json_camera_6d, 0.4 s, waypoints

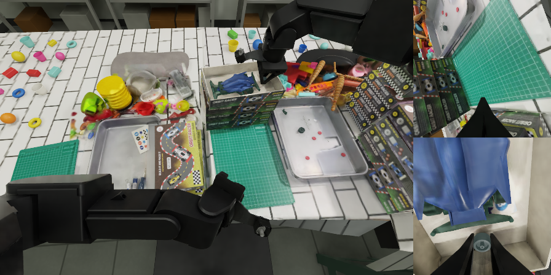R 183 -189 590, -1 43 90, -2 -90 43, 19. L 75 123 467, 47 -15 87, -30 90 32, 0. Base. Camera 580, -1 -49 -87
{"right": {"position": [0.183, -0.189, 0.590], "rotation": [-1.000, 0.013, -0.013, -0.017, -0.904, 0.427], "gripper": 0.019}, "left": {"position": [0.075, 0.123, 0.467], "rotation": [0.827, 0.412, -0.382, -0.302, 0.899, 0.316], "gripper": 0.000}, "base": [0.000, 0.000, 0.000]}

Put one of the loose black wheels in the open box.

{"right": {"position": [0.181, -0.189, 0.593], "rotation": [-1.000, 0.010, -0.008, -0.012, -0.898, 0.440], "gripper": 0.014}, "left": {"position": [0.075, 0.123, 0.467], "rotation": [0.828, 0.415, -0.378, -0.307, 0.899, 0.313], "gripper": 0.000}, "base": [0.000, 0.000, 0.000]}
